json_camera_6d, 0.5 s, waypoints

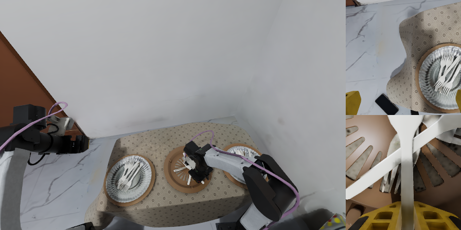R 133 322 755, 2 69 72, 80 -44 40, 10. L -394 120 572, -2 27 96, 100 -6 4, 94. Camera 795, -2 -69 -73
{"right": {"position": [0.133, 0.322, 0.755], "rotation": [-0.594, -0.570, 0.568, 0.804, -0.440, 0.399], "gripper": 0.010}, "left": {"position": [-0.394, 0.120, 0.572], "rotation": [-0.072, -0.961, 0.267, 0.997, -0.063, 0.043], "gripper": 0.094}}

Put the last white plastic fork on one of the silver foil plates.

{"right": {"position": [0.137, 0.305, 0.724], "rotation": [-0.584, -0.575, 0.573, 0.811, -0.433, 0.393], "gripper": 0.006}, "left": {"position": [-0.394, 0.120, 0.572], "rotation": [-0.073, -0.961, 0.267, 0.997, -0.064, 0.044], "gripper": 0.094}}
